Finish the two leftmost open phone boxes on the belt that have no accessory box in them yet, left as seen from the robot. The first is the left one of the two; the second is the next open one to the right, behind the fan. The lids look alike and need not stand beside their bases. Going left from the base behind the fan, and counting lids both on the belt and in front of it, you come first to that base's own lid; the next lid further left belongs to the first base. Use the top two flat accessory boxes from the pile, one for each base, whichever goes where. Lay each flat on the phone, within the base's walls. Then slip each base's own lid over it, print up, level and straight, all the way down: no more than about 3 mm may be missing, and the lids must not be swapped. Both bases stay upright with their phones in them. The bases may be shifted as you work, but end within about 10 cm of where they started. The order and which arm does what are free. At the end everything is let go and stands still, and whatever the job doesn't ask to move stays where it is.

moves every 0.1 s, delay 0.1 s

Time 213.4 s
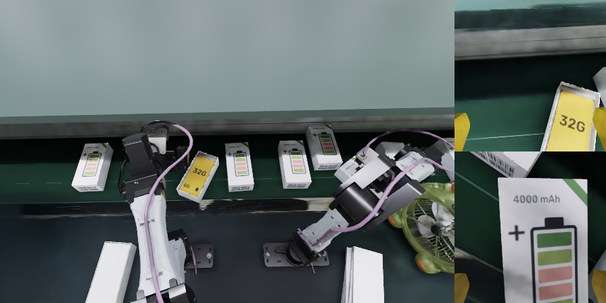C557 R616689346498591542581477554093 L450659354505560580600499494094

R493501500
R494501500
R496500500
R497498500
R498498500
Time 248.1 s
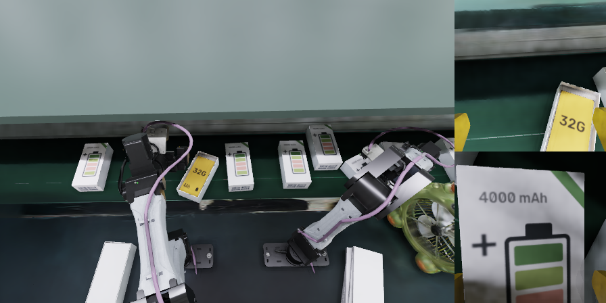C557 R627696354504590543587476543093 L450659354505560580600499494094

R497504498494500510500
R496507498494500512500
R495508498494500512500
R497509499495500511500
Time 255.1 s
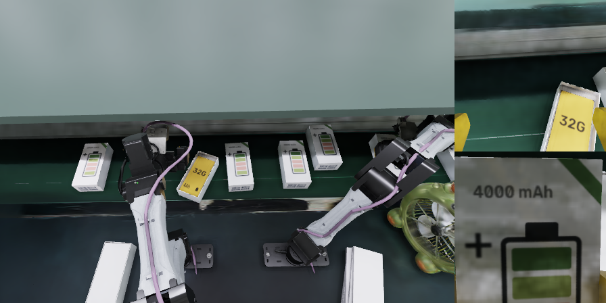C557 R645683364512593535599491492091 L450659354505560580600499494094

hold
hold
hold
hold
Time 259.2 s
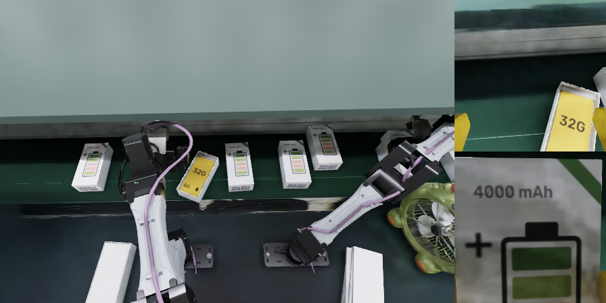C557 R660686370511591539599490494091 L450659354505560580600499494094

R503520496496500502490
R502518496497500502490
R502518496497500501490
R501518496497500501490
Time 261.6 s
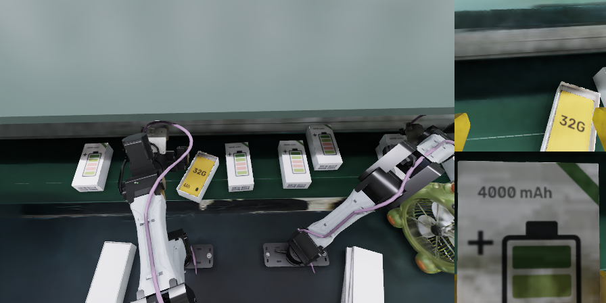C557 R657686367524585548597477492091 L450659354505560580600499494094

R502495489498500501490
R504495489497500503490
R505496489497500506490
R506498490498500508490
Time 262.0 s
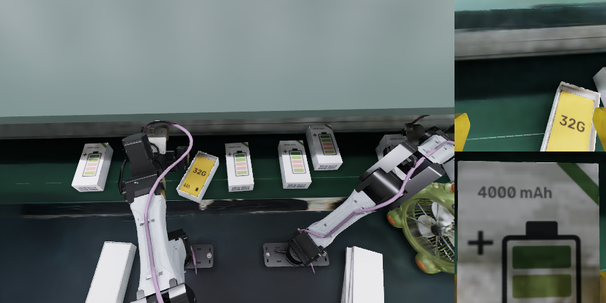C557 R657686366522585548597478493091 L450659354505560580600499494094

R506498490498501508490
R505500490499501509490
R504501490499501510490
R506500493499501509490
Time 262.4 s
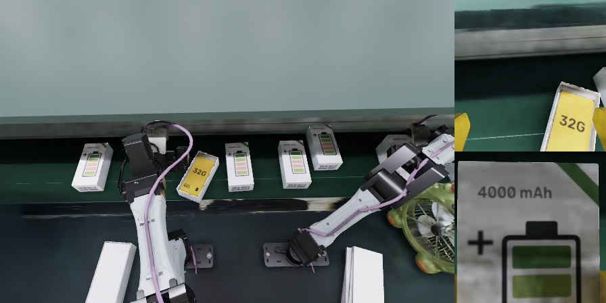C557 R660687366515586548599486494091 L450659354505560580600499494094

R509499494499501507490
R505498499498501504490
R502498504
R499499506497501500490
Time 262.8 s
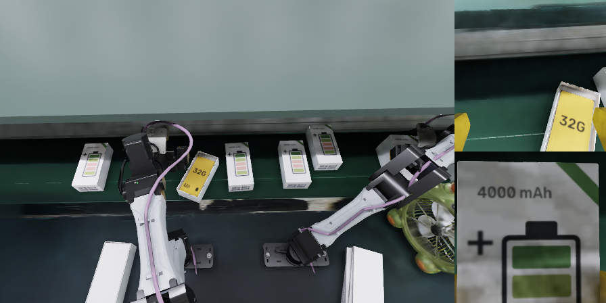C557 R661688366508587549600494494091 L450659354505560580600499494094

R498500506496501500490
R499502507494501500490
R498504509493501500490
R500507509493501499490
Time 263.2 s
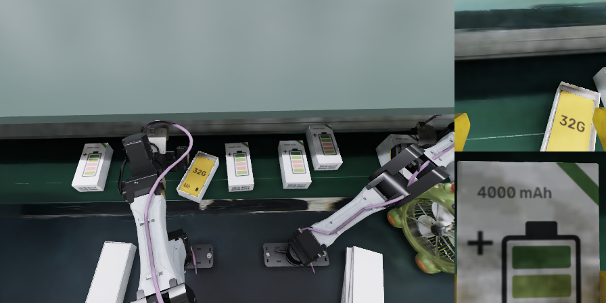C557 R662687367508588546600494494091 L450659354505560580600499494094

R501510510494501498490
R501513507495501498490
R501516505496501499490
R502518502497501500490
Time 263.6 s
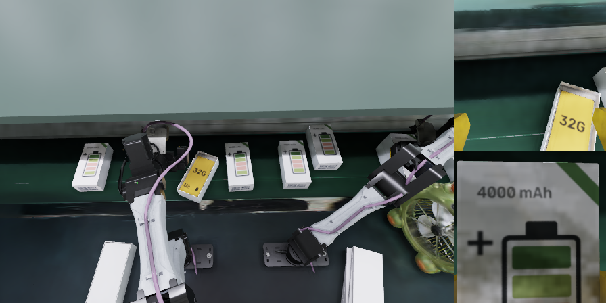C557 R662686367509590543600493494091 L450659354505560580600499494094

R502519502497501500490
R502519502497501500490
R502518502497501500490
R502518502497501500490
R501519502497501500490
R501518502497501500490
R502518502497501500490
R501519502497501500490
R501518502497501500490
R502518502497501500490
R501519502497501500490
R501518502497501500490
R501519502497501500490
R502518502497501500490
R501511502499500499490
R500505501501500498490
R499498500502499497490
R499491500503499495490
R496487499504499492490
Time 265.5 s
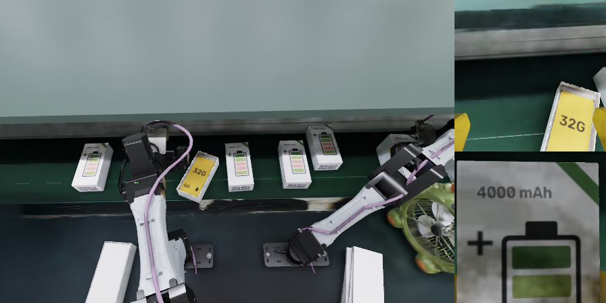C557 R661687367509589544600493494091 L450659354505560580600499494094

R493483497504499488490
R489481496505499485490
R488478496505499484490
R491482497503499487490
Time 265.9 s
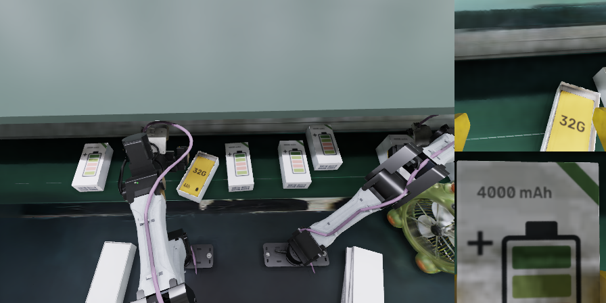C557 R660687366517586548598484493091 L450659354505560580600499494094

R494487497502500491490
R496488498501500494490
R498489498500500496490
R501490498
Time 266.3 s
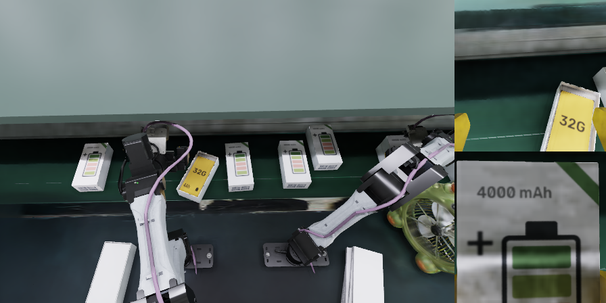C557 R658687365523584550597477493091 L450659354505560580600499494094

R502491498
R505491498
R508491498500500499490
R508491499
R506491500
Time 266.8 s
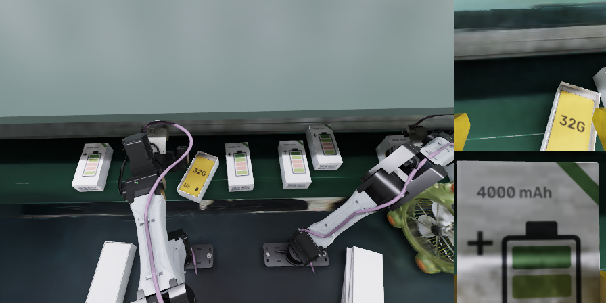C557 R658687365523584550597478493091 L450659354505560580600499494094

R506492499500500497490
R506491499500500496490
R506491499500500496490
R506491499500500497490
R505491500501500497490
R505492500501499497490
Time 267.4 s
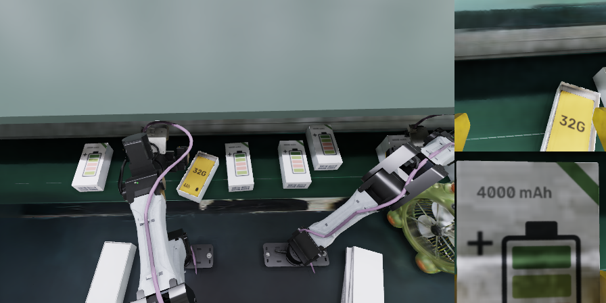C557 R659687365521584549598479494091 L450659354505560580600499494094

R504492500501500497490
R504492500501500497490
R504492500501500497490
R504492500501500497490
R504493500
R503493501
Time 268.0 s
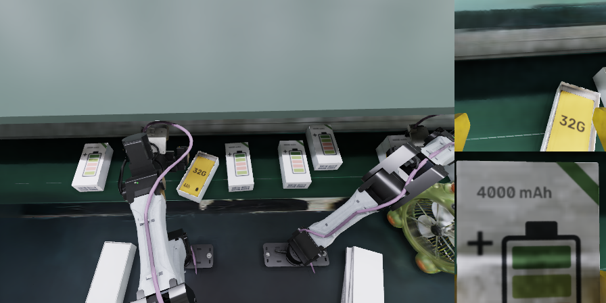C557 R659686365522584549597478494091 L450659354505560580600499494094

R502494501
R502494501
R502494501
R502494501
R502494501
R502494501
R502495501
R501495501
R501495501
R501495501
R500496501
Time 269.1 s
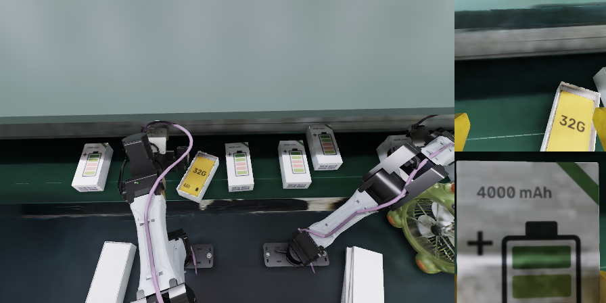C557 R660686365523584549597477494091 L450659354505560580600499494094

R499497501
R499498501
hold
hold
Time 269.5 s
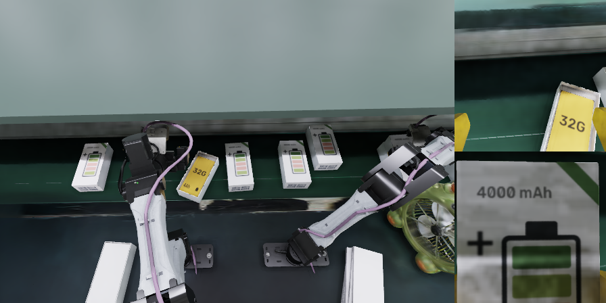C557 R660685365525584549597475494091 L450659354505560580600499494094

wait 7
R500500500501499502490
R502501499501499503490
R503501499501499505490
R504505498500499507490
R501513498499499510490
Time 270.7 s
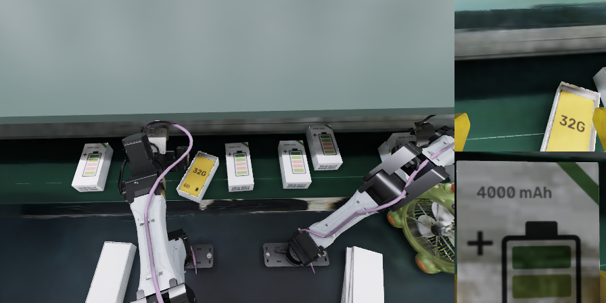C557 R662681365526582551596474493091 L450659354505560580600499494094

R496527498497498514490
R488542497495497519490
R484548497494496521490
R484546496494496521490
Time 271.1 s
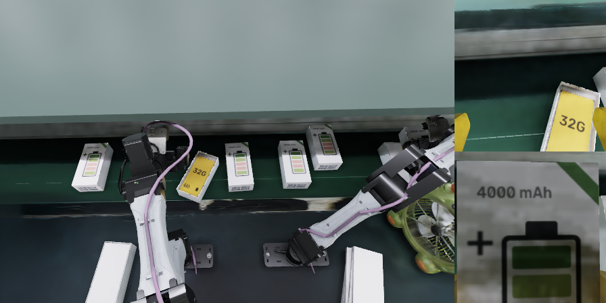C557 R667675365527580554596473491091 L450659354505560580600499494094

R485540496495497520490
R484538500495497519490
R482538503495497519490
R480540505494497517490
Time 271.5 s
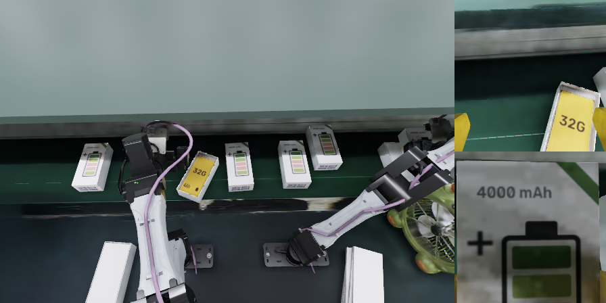C557 R669677366522581554598479492091 L450659354505560580600499494094

R479541506494497516490
R479540505493498515490
R480539508494498515490
R481539508492498514490
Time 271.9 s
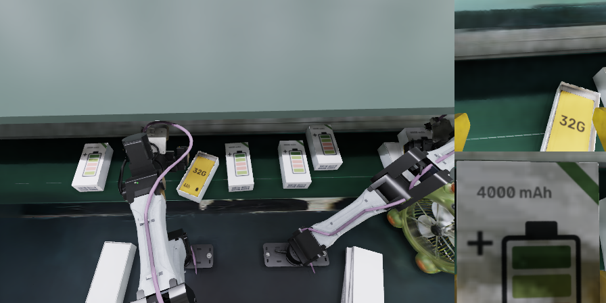C557 R669677366519582554598482493091 L450659354505560580600499494094

R481541507490499514490
R481543504488499514490
R481545501487500514490
R481548498487500514490
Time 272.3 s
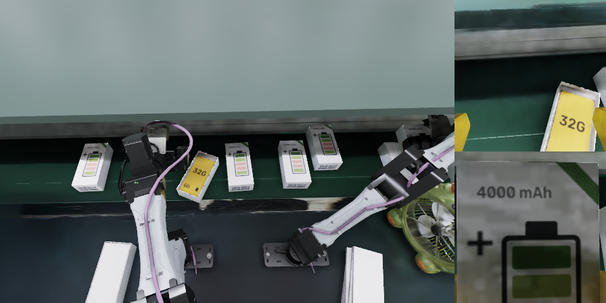C557 R669677370518583553598482494091 L450659354505560580600499494094

R481550496487501514490
R481551495488500513490
R482550495489500513490
R483547496491500512490
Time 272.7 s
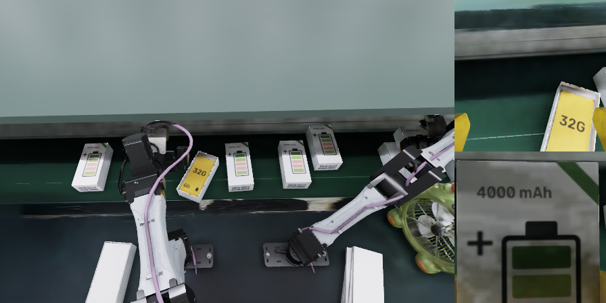C557 R669680371517585550598483494091 L450659354505560580600499494094

R482547496491500513490
R482546496491500513490
R482545496492500513490
R482545497492499512490
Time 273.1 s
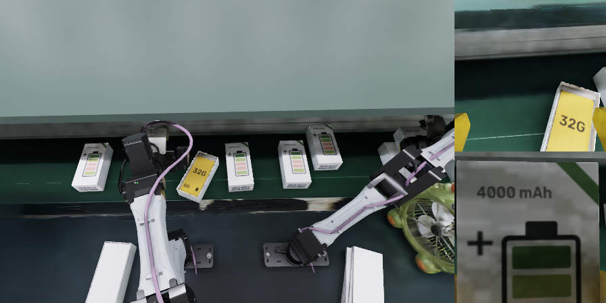C557 R669680370518585549598483494091 L450659354505560580600499494094

R482545497492499513490
R484541497492499511490
R487530496494500509490
R489524495495500508490
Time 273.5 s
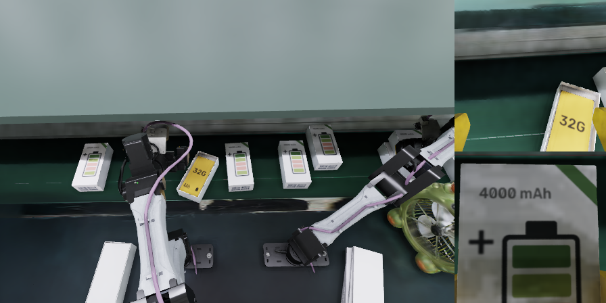C557 R668685371515587547599486495091 L450659354505560580600499494094

R489523495495500508490
R489523495495500508490
R489523495495500508490
R489523495495500508490
R489523495495500508490
R489523495495500508490
R489523495495500508490
R489522495495500508490
R489523494495500508490
R500500500500500500490
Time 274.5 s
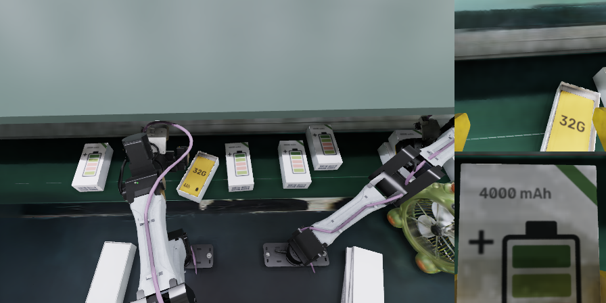C557 R668685371515587547599486495091 L450659354505560580600499494094

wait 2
R499501499
R499500499
R500498500
R500497500500500500490
R500497500
R500497500
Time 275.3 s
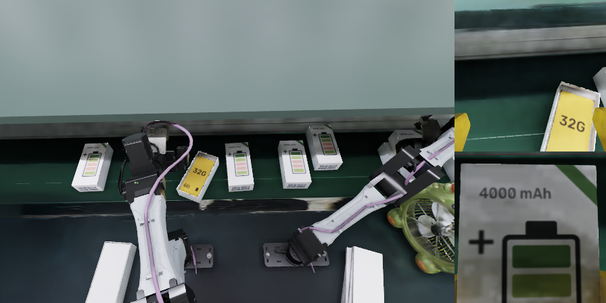C557 R668685371514587546599486495091 L450659354505560580600499494094

R500497500
R500497500
R500497500
R500497500
R500497500
R500497500
R500497500
R500497500
R500497500
R501497500
R501497500
R501497500
R499494497501500498490
R498491494502499497490
R493491490502499497490
R490490488503498496490
R488490487503498496490
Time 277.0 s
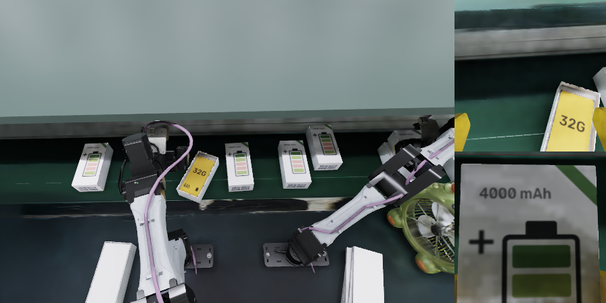C557 R667685371515587547599485496091 L450659354505560580600499494094

R488489487504498496490
R489489487504498495490
R490489487505498495490
R496491490505499495490
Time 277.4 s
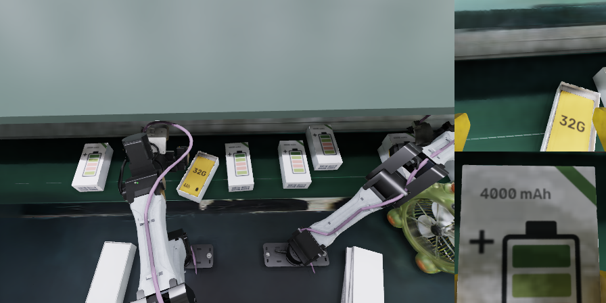C557 R660686368514586549599485498091 L450659354505560580600499494094

R503489492504500494490
R508490494504501495490
R509492494503502496490
R512492495503502497490
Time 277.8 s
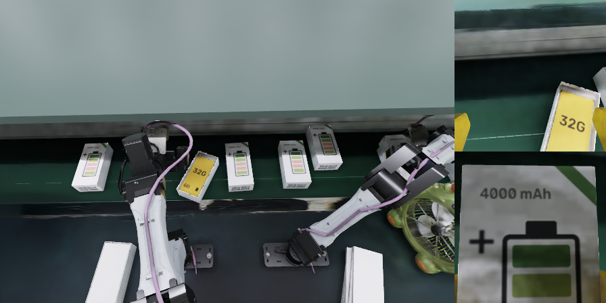C557 R659687367515585550598483501091 L450659354505560580600499494094

R514492495503502497490
R514492498503502497490
R514492501503502497490
R514492502503502497490
R513492505503502496490
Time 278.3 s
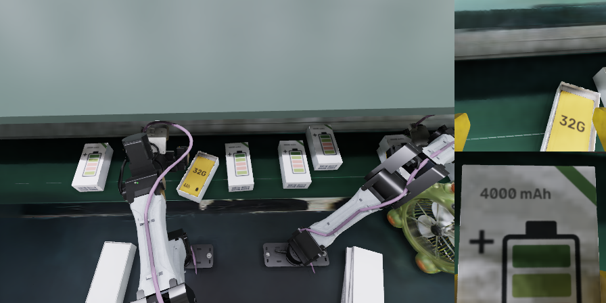C557 R659687367515585550599483500091 L450659354505560580600499494094

R512492507503502496490
R511492506503502496490
R512492504503502496490
R512492503503502496490
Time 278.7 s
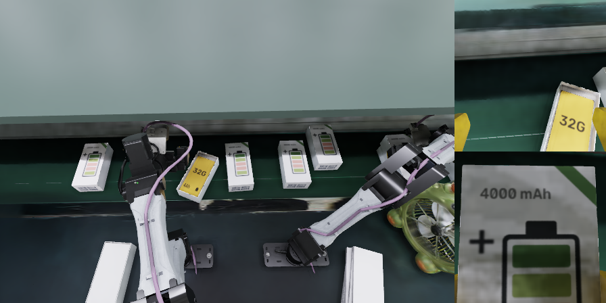C557 R660687368515585550599483500091 L450659354505560580600499494094

R512492503503502496490
R511492503503502496490
R511492503503502496490
R511492503503501496490
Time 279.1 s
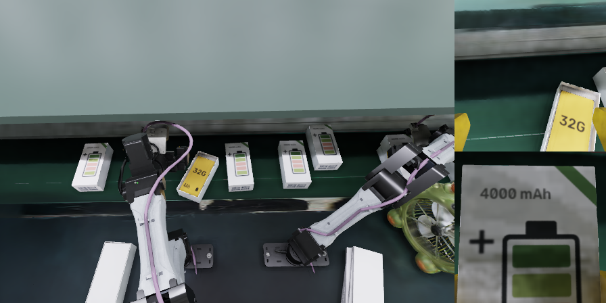C557 R660687368515586550599483500091 L450659354505560580600499494094

R510492503503501496490
R508492504503500496490
R506492505503499497490
R505492505503499497490
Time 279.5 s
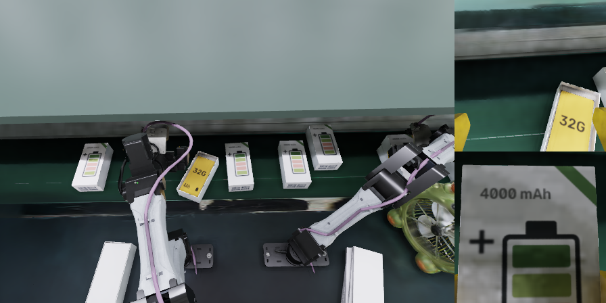C557 R661687368516586549598483498091 L450659354505560580600499494094

R504493505503499497490
R502496503
R501497502
R500498501
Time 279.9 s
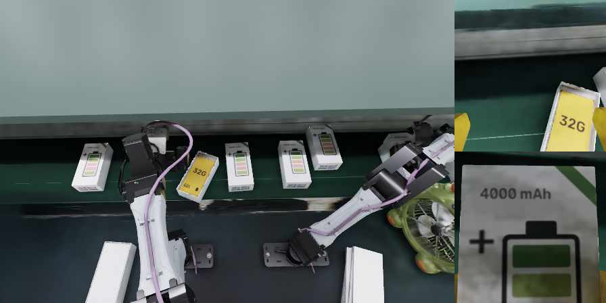C557 R662686368518584551598480498091 L450659354505560580600499494094

R499498501
hold
hold
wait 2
R498500499
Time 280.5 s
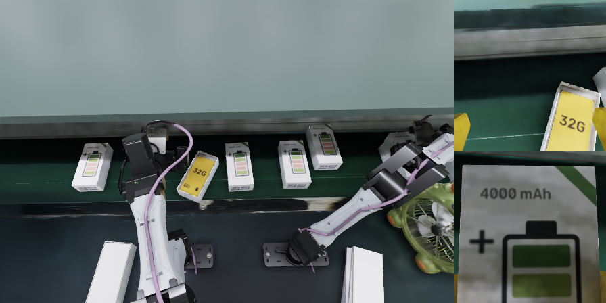C557 R663685369519583552598479498091 L450659354505560580600499494094

R497501498
R497501498
R498501499
R500501500500499502490
R501503500500499503490
R502505500500499504490
R503507500499500505490
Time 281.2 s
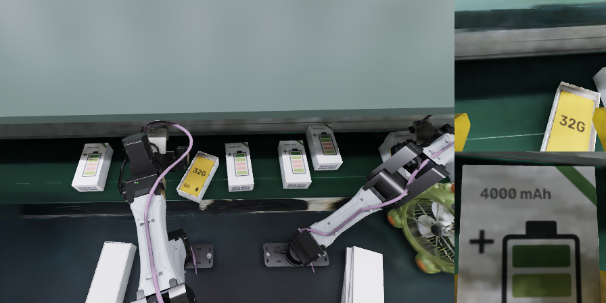C557 R663685369518583553598480498091 L450659354505560580600499494094

R503509501499500505490
R502511500498500506490
R503513500497500507490
R503515500497500508490
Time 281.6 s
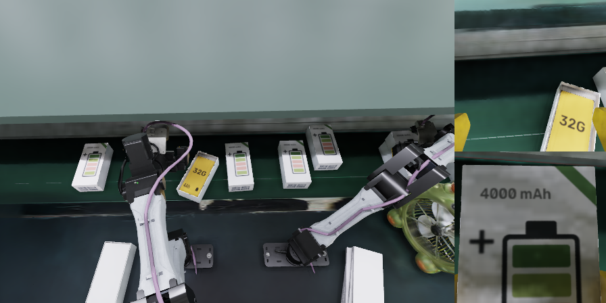C557 R664685369516583554598482498091 L450659354505560580600499494094

R503516500497500508490
R501518498496500508490
R500520498496500508490
R500520498496500507490
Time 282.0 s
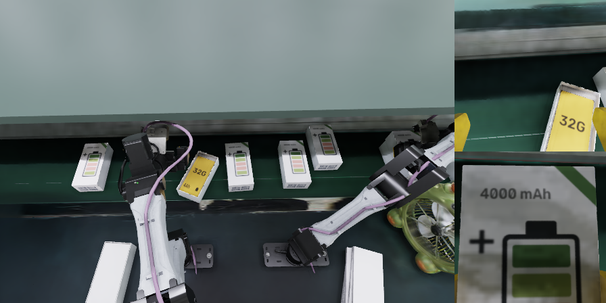C557 R665686370511584553599487499091 L450659354505560580600499494094

R499521498496500507490
R499523497495500507490
R499522497495500506490
R498520497496500505490
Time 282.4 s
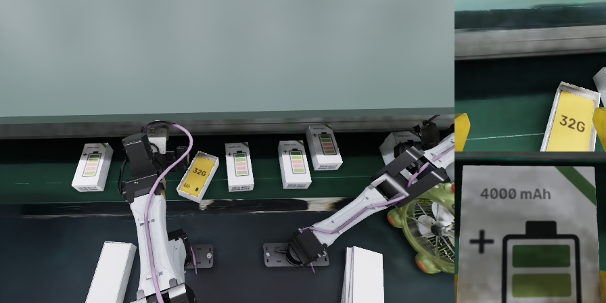C557 R666687370508585552600491499091 L450659354505560580600499494094

R498519496496500505490
R498518496496500504490
R498517496496500504490
R498517496496500504490
